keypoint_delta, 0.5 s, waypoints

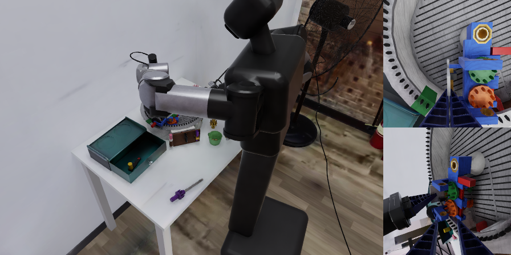R 3 885 1060, -89 46 7, 46 89 -1, 29. L -146 917 1050, 2 96 27, 100 0 -8, 4. Camera 1044, 0 70 72, 100 -1 0

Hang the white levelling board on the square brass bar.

L502503500494500498503500497
